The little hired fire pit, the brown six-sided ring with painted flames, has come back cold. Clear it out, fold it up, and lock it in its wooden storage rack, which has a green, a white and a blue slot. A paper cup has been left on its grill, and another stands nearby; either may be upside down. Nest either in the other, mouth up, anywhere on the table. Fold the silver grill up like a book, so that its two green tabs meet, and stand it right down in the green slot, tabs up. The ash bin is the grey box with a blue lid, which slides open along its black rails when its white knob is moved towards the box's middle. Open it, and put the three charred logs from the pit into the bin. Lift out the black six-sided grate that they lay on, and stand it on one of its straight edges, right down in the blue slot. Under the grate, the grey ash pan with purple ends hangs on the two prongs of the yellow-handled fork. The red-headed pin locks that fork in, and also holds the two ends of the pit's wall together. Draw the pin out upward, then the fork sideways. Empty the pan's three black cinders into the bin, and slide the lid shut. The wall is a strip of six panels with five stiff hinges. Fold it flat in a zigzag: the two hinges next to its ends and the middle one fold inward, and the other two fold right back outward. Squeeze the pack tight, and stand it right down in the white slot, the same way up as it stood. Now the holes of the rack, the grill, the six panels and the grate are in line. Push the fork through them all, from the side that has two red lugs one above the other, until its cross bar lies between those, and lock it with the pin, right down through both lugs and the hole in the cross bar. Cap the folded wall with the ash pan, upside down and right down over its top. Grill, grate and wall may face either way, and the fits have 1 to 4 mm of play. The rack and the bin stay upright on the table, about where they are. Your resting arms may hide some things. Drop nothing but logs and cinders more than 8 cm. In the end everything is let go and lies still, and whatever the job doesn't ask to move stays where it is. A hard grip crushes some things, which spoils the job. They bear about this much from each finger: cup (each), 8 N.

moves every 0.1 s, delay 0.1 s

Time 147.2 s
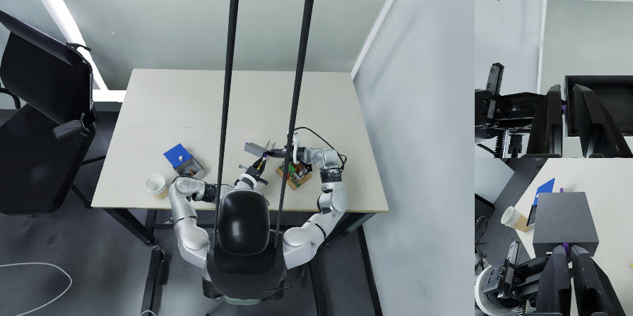C559 R531708379412537529547564561003e576692326 L528716378554509584416511553010e462696338

L489501474e491495497
L494503484e497495499
L497504491
L498505497
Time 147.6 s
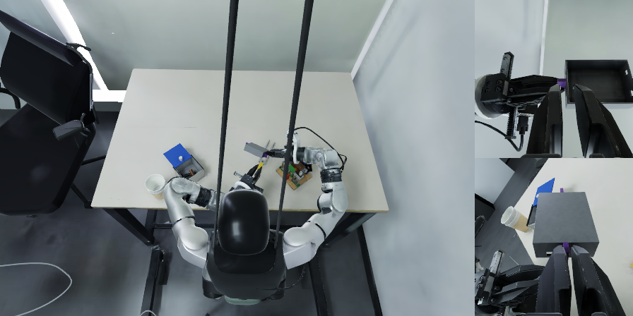C559 R531708379412537529547564561003e576692326 L524715370555508583416511554010e458695337

L499503498
L499503498
L499503498
L499502499
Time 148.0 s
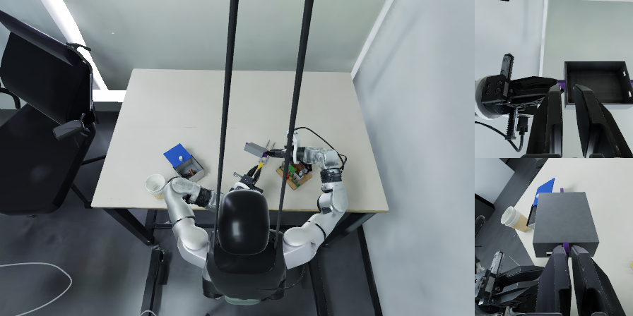C559 R531708379412537529547564561003e576692326 L524716370555508583416511554010e458695337

hold
hold
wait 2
R514507502505505498497 L489502506496492497500
R529514504510511497497 L479503512492484494500
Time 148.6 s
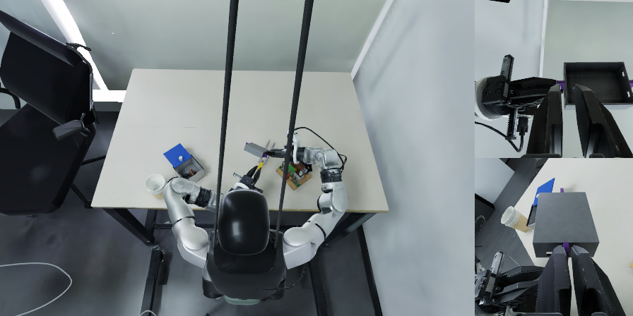C559 R531708379412537530548564560003e577692324 L523716370554509584416511553010e458695337

R546521504518517494497 L467504519487475490500
R555519505524519491497 L462504523484471488500
R560514502528517486497 L459506523483469486500
R559510500530514482497 L458506521483469485500
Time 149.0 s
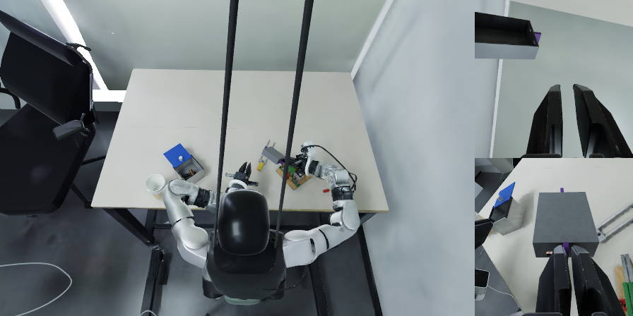C559 R549720379425539553566549557003e585698312 L512718375530518594407526525010e457696336

R554508497528509479497 L457507518483469484500
R548504496526505479497 L457506516483470483500
R536501496520501482497 L458508513482471481500
R528500497515500485497 L459508512483472480500
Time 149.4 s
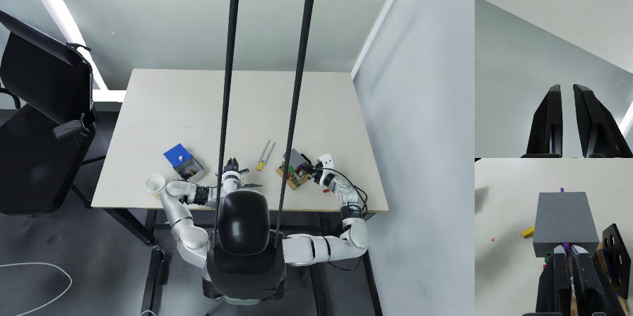C559 R568725376440536572580516558003e589699299 L498721381500535594412544484010e455697335

R516499499508500491497 L461509509483472478520
R509499499504500495497 L462508507484473477520
R504500499 L464509505484474475512
R504501499 L465508504485474474500
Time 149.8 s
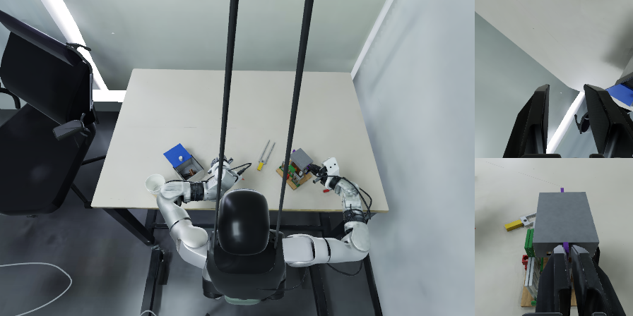C559 R573725376443534575580503559003e589699297 L484724384482556581436556447028e452697333

R504501499 L468507504487476473500e489494494
R504501499 L470506503488476472500e488494493
R502501499 L472506502488477471500
L475506501489478469500
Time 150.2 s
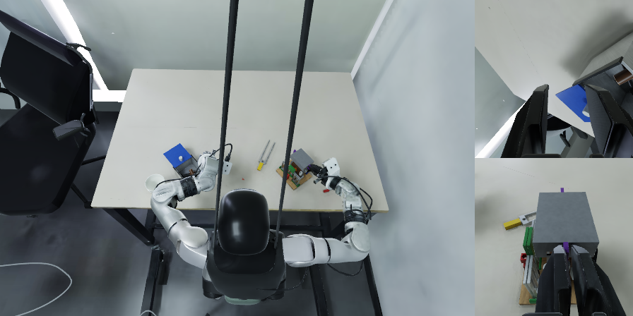C559 R573725376444535575581502559004e589699297 L473728385480575564473558423029e448697331

L476504501490479468500
L477502502492480468500
L479499503494481467500
L480498503495481467500
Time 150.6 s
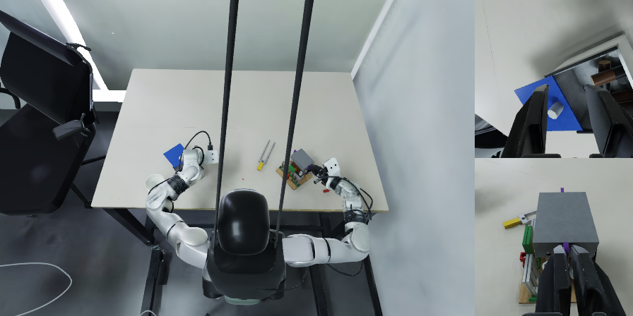C559 R573725375444535575581502559004e589699297 L464730385494587549515549414029e444699327

L481496504497481466500
L481495504499482465500
L481493505500483465500
L481491506502483464500
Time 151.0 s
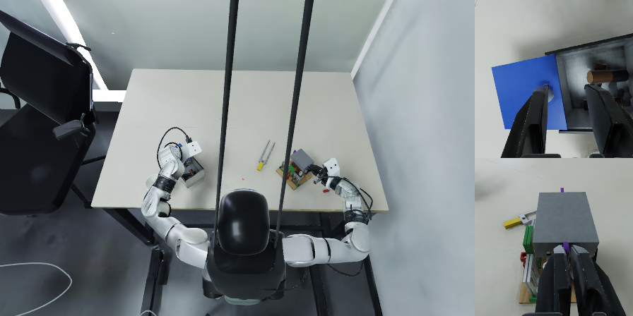C559 R573725375444535575581502559004e589699297 L456731386517588544551531420029e441701324

L483490506503485466500
L484490505503486468500
L489490505504490476500
L493493503503493481500
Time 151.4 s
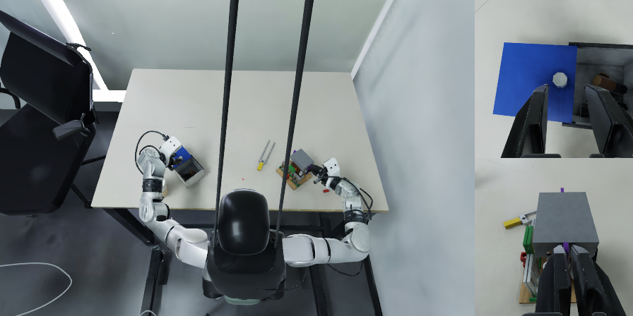C559 R573725375444535575581502559004e589699297 L449729387539577551573508432029e440702322

L498495502502497489500
L501496502501499494500
L503496501
L503496501
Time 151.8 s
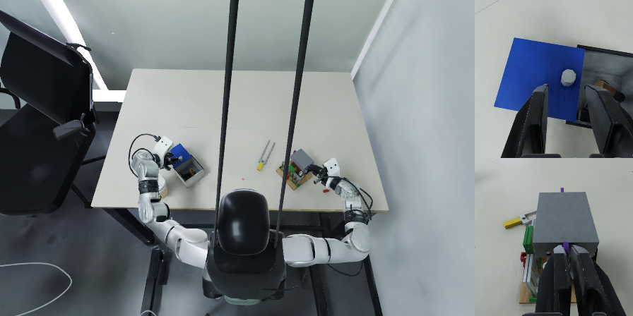C559 R573725375444535575581502559004e589699297 L447729388544572554577499437029e440703322

L503496501
L503496501
L502496501
L501497500
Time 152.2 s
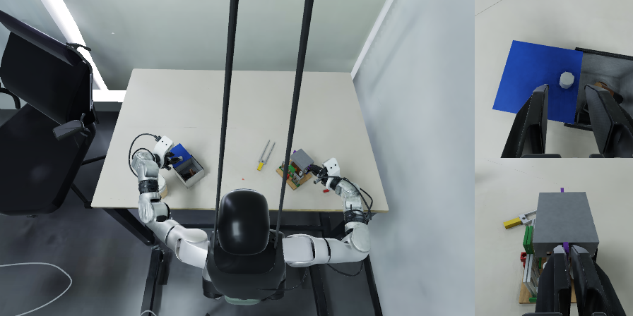C559 R573725375444535575581502559004e589699297 L448728388545571554577499436029e440702322

hold
hold
hold
hold
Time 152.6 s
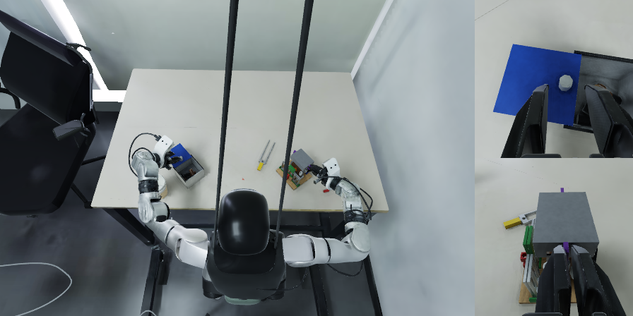C559 R573725375444535575581502559004e589699297 L448727388546570554577499436029e440702322

R499505500499501499497
R498509500499502498497
R498512500
R497513499
R498515499
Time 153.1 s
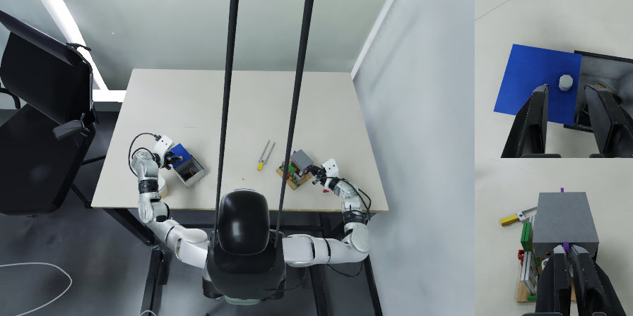C559 R573727375446536576581500558004e589700297 L448727388546570554577499436029e440702322

R500516500
R500517500
R499514500
R498513500
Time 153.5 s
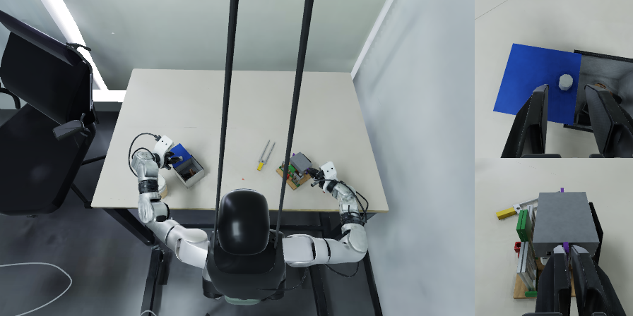C559 R573731375447536576582500557004e588703297 L448727388546571554577499436029e440702322

R498513500
R498514500
R498515499
R498509500
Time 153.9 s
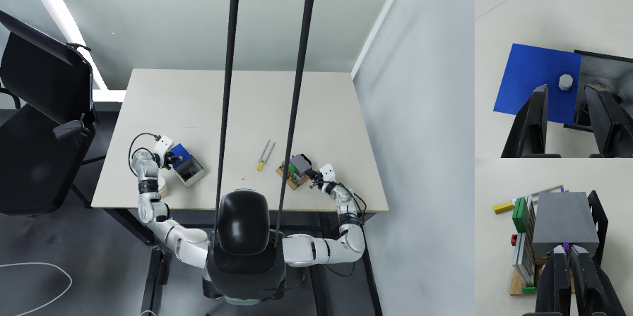C559 R573736375447536576582500557004e587705298 L448727388546571554577499436029e440702322

R498504500
R498502500
R498502500
R498502500
R497502500
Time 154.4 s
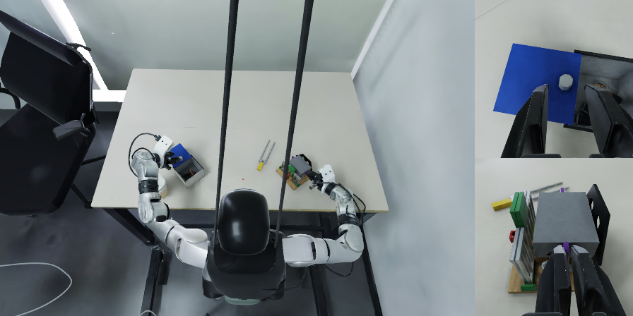C559 R573737375447536576582500557004e587706298 L448727388546571554577499436029e440702322

R498502499
R498502499
R498502499
R499502499
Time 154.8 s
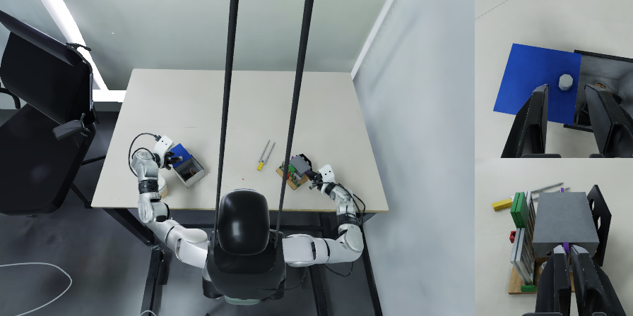C559 R573737376446536576582500557004e587706298 L448727388546571554577499436029e440702322

R499502499
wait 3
R500501500499500500514 L503510505
R500501500499500500511 L507520509
R500500500500500500507 L507523510
R501496502 L505519509
R508491493 L506512501
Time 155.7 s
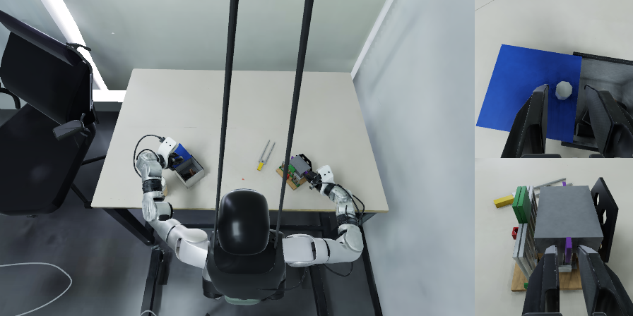C559 R572738375446538575582502558014e587706297 L451733390548570553576497435029e442705323

R514486483 L511507493
R516479479 L518501483
R513472483503499501500 L525497477
R508480490502492494500 L527497473
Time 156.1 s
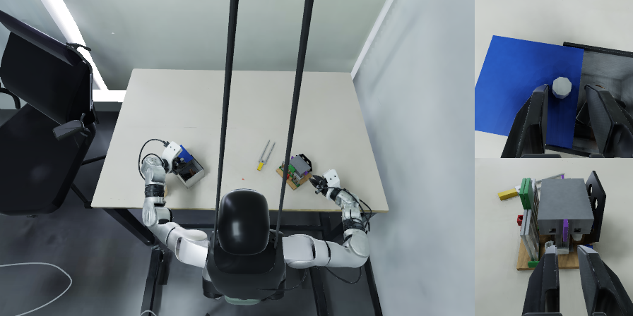C559 R577735369447539575582501558014e589702293 L454737387545571554577500436029e441709319

R504491495502485487500 L527496474
R504504498500479480500 L522496480
R505515496497477476500 L516496485
R508519495495477474500 L512496489
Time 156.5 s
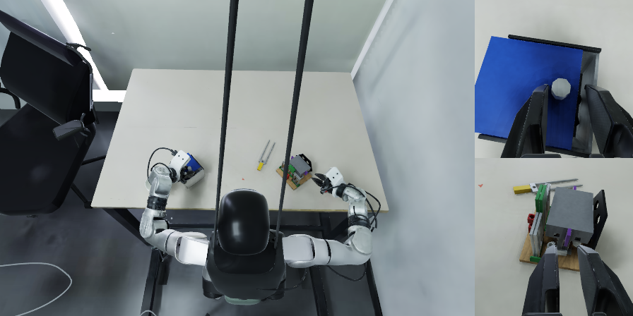C559 R577731368439545565568487573014e589699296 L462737378546572553576499436029e439713312

R509522492493478473500 L510496490
R512522491492479472509 L506497494
R512520492491479472509 L503497498
R514518492490480471505 L497489500
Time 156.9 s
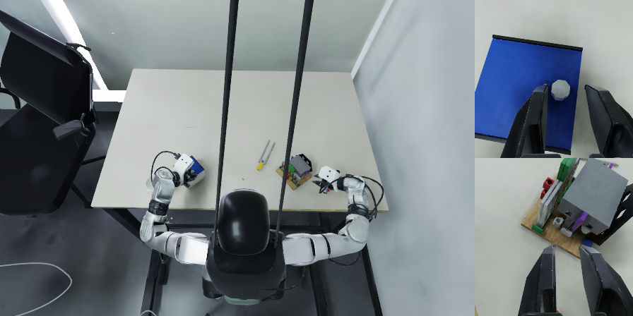C559 R579735367441568544538475589019e588698304 L465736374545571554577500436029e438714310

R517518492490481471500 L492480500
R520516492489482470500 L491478499
R521513493489483470500 L492481499
R523510492488485468500 L495489500
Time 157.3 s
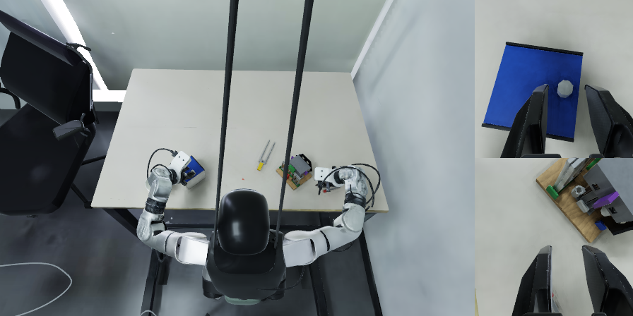C559 R582739366456586526510476597022e586696311 L463731374545571554577500436029e437712311

R524509493488487468500 L497494501
R523506494488489469500 L498498501
R524503495489491471500 L498498501
R518502496491494478500 L498498501
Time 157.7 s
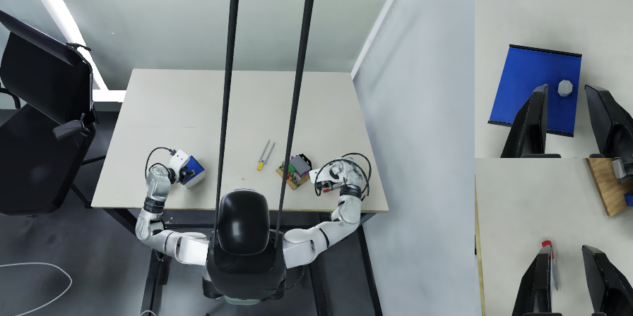C559 R589741365491599508484491598022e583693316 L462729374546571554576499435029e436711311

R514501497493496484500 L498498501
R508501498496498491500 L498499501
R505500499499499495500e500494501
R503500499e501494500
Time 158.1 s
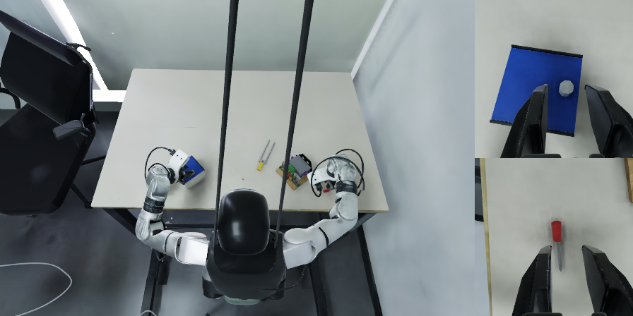C559 R593742364508600500477502597022e582692318 L462728374546570554577499436029e436711311

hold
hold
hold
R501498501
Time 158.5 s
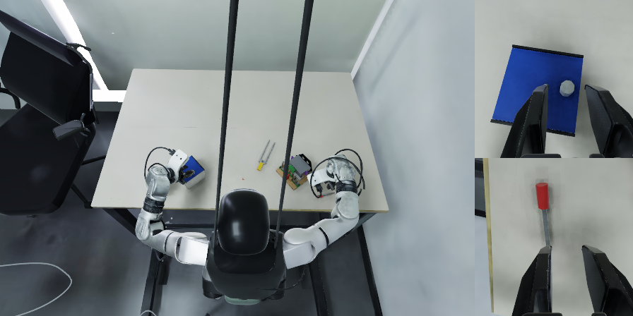C559 R593742364510599500477503597022e583691318 L462728374546570554577499436029e436711311

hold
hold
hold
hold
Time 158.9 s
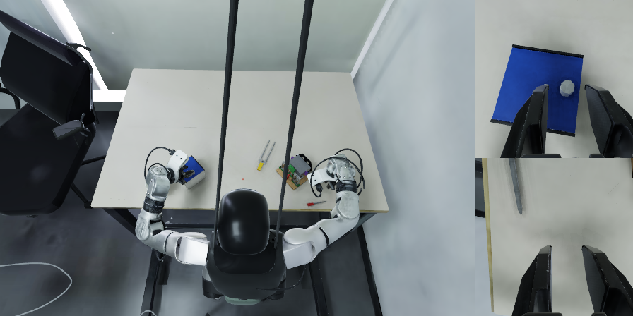C559 R593742364510599500477502597022e583691318 L462728374546570554577499436029e436711311

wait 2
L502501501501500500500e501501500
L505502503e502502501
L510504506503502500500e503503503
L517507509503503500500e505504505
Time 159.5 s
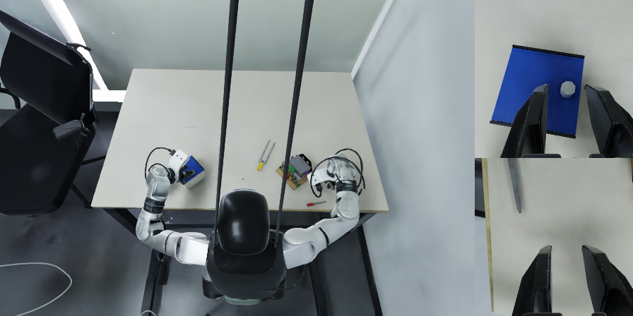C559 R593742364510599500477502597022e583691318 L462729375546570555577500436029e437711311

L523509513504504500500e507505508
L529511515505504499500e508506510
L534511517506504498500e510506510
L540511517507504497500e511506512
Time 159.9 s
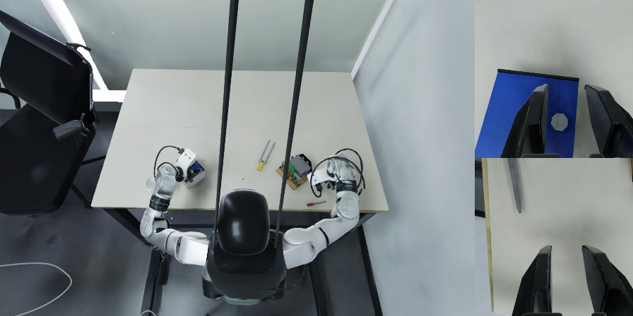C559 R593742364510599500477502597022e583691318 L470732379548566557575503434029e439713314

L545509517507504496500e513506513
L548507516508503495500e514506514
L551506516508502494500e516506515
L554505514508501493500e517505515
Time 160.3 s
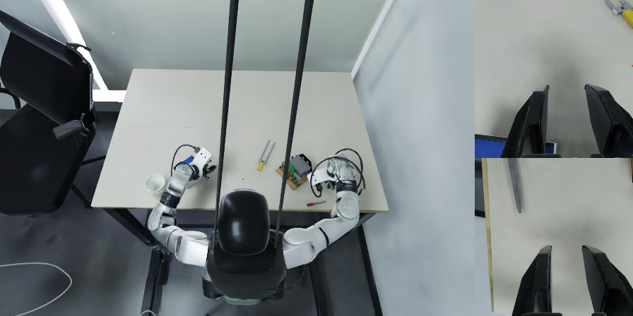C559 R593742364510599500477502597022e583691318 L485735385553558561573505431029e444715318

L554504511507499493500e519504515
L552503509506497492500e519503515
L551502506504496492500e520502514
L547502504503494493500e521501514
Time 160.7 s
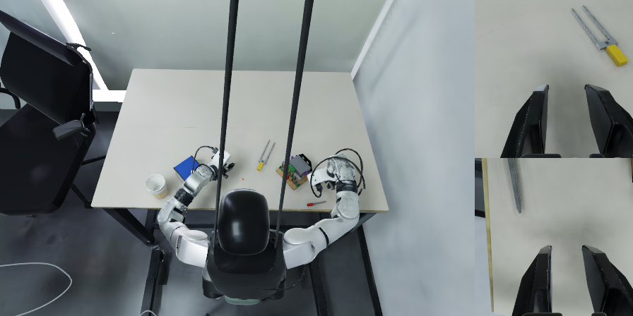C559 R593742364510599500477502597022e583691318 L501736389556549566574505433029e450717322

L543503501502492494500e521500513
L540504499502492495500e521500512
L534504498501491496500e520498511
L529505497500491497500e519498510
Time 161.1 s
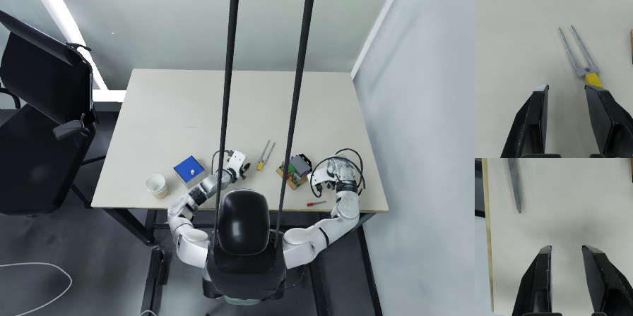C559 R593742364510599500477502597022e583691318 L518738390553542574581501441029e458717327

L524507495499491498500e518497509
L519507495499490500500e517497508
L515506495499491501500e516497507
L512506495499492501500e514497505
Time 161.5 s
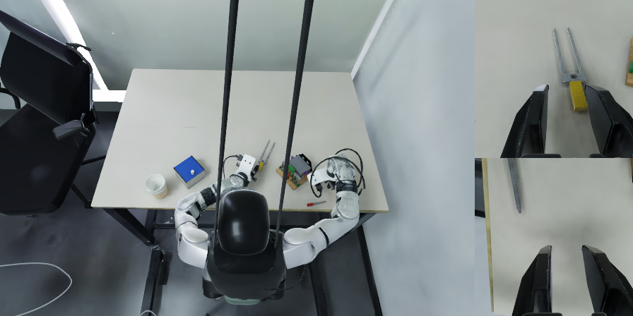C559 R593742364510599500477502597022e583691318 L525740388544542579587500451029e464717330

L508504496499493501500e511497504
L507503496500495501500e508498503
L505501497e506498502
L504499499e503498502
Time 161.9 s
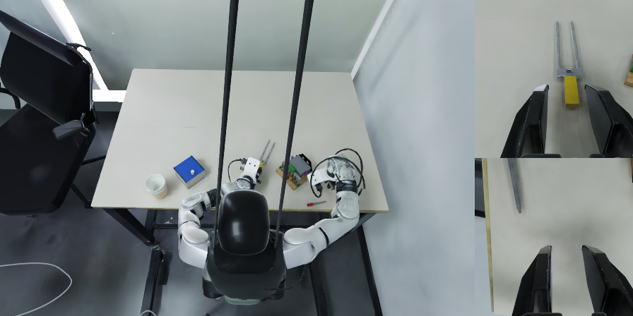C559 R593742364510599500477502597022e583691318 L527742387537544582591501459029e467716331

L504497499
L504497500
L504497499
L504496500
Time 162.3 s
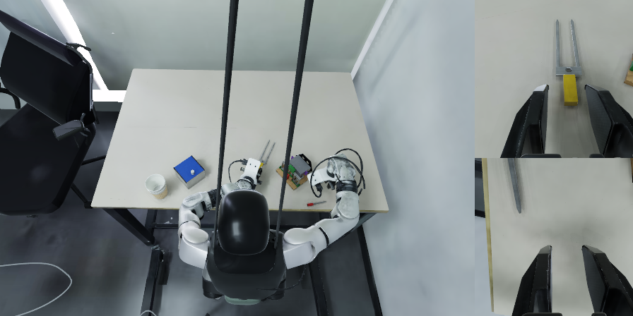C559 R593742364510599500477502597022e583691318 L527743387536544582591501460029e468716331

L504497499
L502498499
hold
L502499499
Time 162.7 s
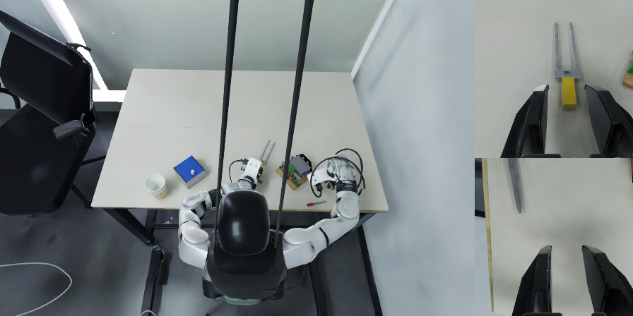C559 R593742364510599500477502597022e583691318 L528742387536543583591501459029e468716331

hold
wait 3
R485499490502501500500 L502509505
R470498480504502500500 L506517510499499500500
R457498469502502501500 L506521513
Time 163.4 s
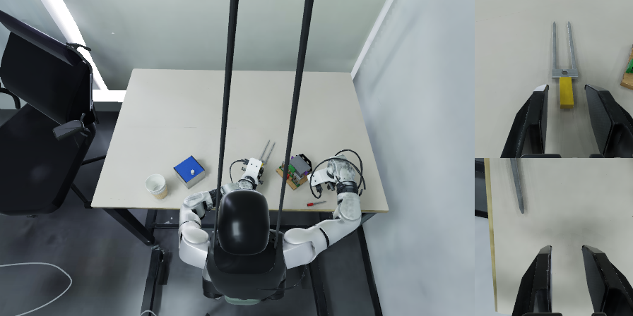C559 R593741361511599501479502598022e584690315 L529743388537544582591500459029e469716331

R447500468501500503500 L501521514
R461499471499501502500 L500517510
R472500477498501501500 L500515507
R485500489 L498510504
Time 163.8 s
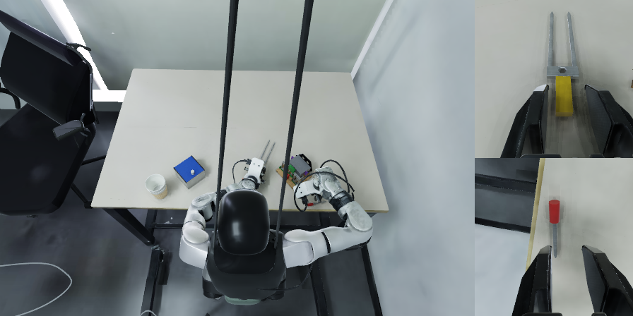C559 R578741351510599500480502598022e588686307 L531749391536544582592499460029e475717331

R494500495 L498506502
L499503499
L499503499
L500502499
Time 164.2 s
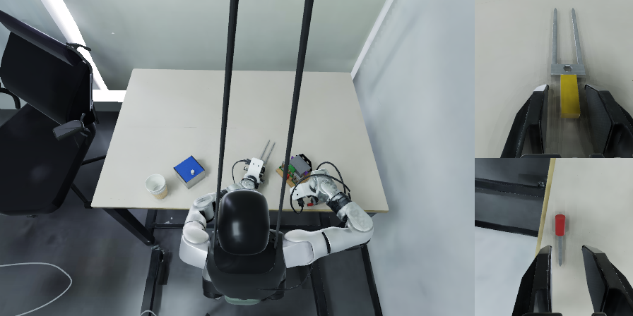C559 R576741349510600500481502598022e588686306 L531751392535544582592500461029e476718331

L500502499
L499502499
L499501500500500501470
L500500500500500500470
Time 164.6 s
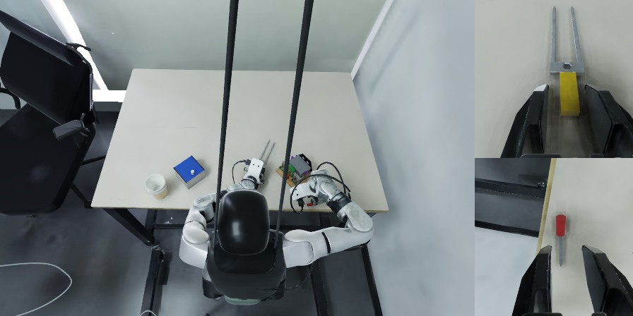C559 R576741349510600500481502598022e588686306 L531751392536544582592500460023e476718330

L500500500500500500484
L500500500500500500487
L500500500500500500487
L500500500500500500487
L500492500
L500483500
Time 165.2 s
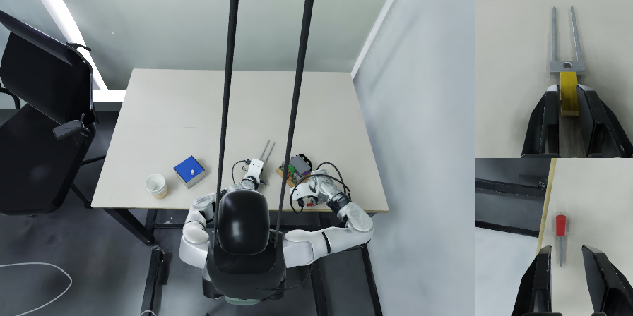C559 R576741349509600500481502598022e588686306 L531751392536544582592501460014e476718331

L502480499
Re499494501 L502481500
Re499494501 L501489500
L501493500
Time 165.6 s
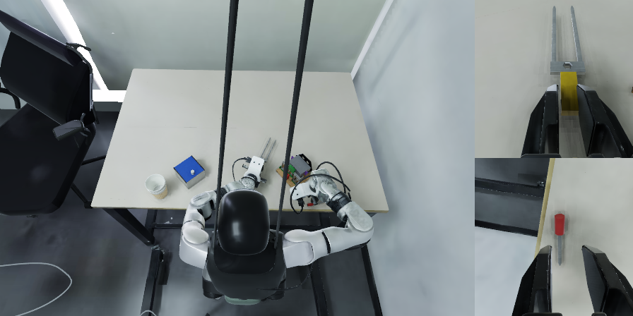C559 R576741349510600500481502598022e588685306 L531746392536544582591502459014e474716332

R501503497 L500497501
L500497501
L500497502
L500497502
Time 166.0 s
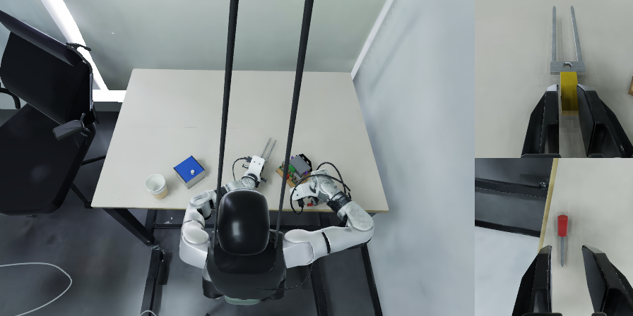C559 R576741348510600499481503598022e588685307 L531745391536544582591502459014e474716332

L500497501
hold
hold
hold
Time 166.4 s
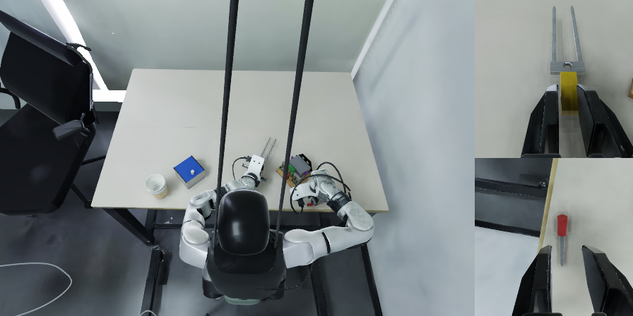C559 R576741348510600499481503598022e588685307 L531745392536544582591501460014e474716332

hold
L495501486500504500490
L489501471500509500490
L486501449500516500490
L483502436501519500490
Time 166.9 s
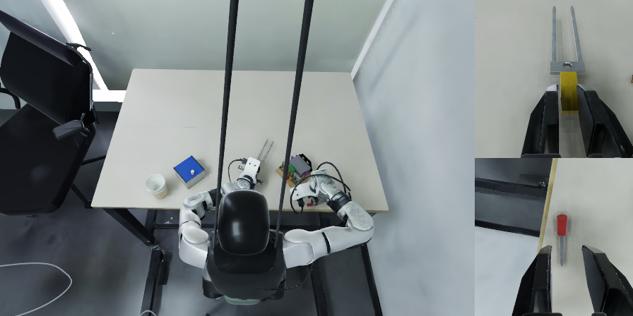C559 R576741349510600499481503598022e588685307 L526745387539544581590501456014e466716330

L484500429501522499490
L485498429501522498490
L499497439501524497490
L510498448501525497490
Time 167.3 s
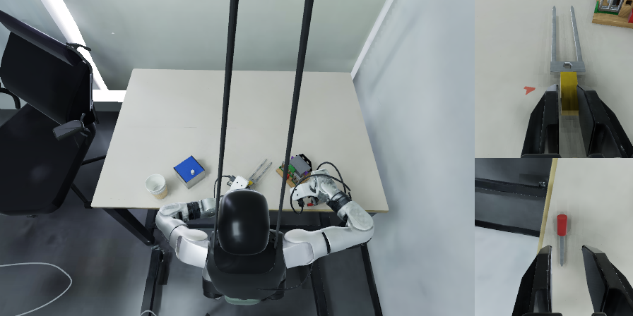C559 R576741349510600499481503598022e588684307 L517746365556545570578502437014e449715323

L517500467501521498490
L517503479500516499490
L512504489499510500490
L504505495499504501490
